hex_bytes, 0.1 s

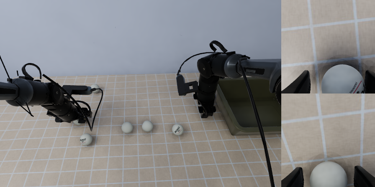R 223 509 415, 14 99 8, 4 -8 100, 55. L -243 517 378, 2 94 33, 100 0 -7, 54. Camera 537, -1 71 70, 100 2 0

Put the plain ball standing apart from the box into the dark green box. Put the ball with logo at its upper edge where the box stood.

8008008007FF8037F680780B8027FB800809800819
